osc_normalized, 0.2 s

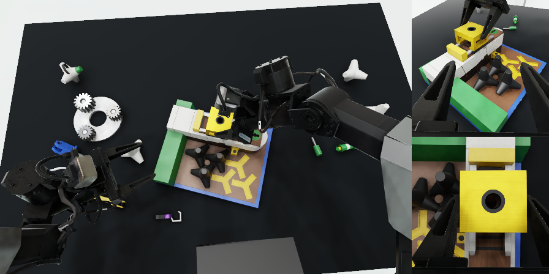R 444 -11 120, 21 67 -71, 96 -30 1, 60. L 346 161 179, 37 -92 -9, -93 -37 -3, 63. Camera 230 41 677, 30 -2 -95, -7 -100 0

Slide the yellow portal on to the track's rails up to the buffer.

[0.009, 0.036, 0.000, 0.000, 0.000, 0.000, 0.60, 0.000, 0.000, 0.000, 0.000, 0.000, 0.000, -0.35]
